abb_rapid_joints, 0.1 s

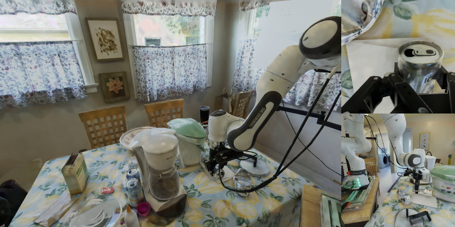R joints -58 38 37 -130 -55 151 54, 481 -129 40, -1 -1 -100, 48 88 -2, 52. Camera 230 476 639, 63 -69 -36, -75 -65 -6
MoveAbsJ [-58.0,38.5,36.8,-129.6,-55.2,151.4,53.6], vmax, fine, tool0;
g_MoveTo 52.4;

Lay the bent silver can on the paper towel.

MoveAbsJ [-57.6,39.6,36.2,-128.6,-55.5,152.0,53.6], vmax, fine, tool0;
g_MoveTo 24.6;
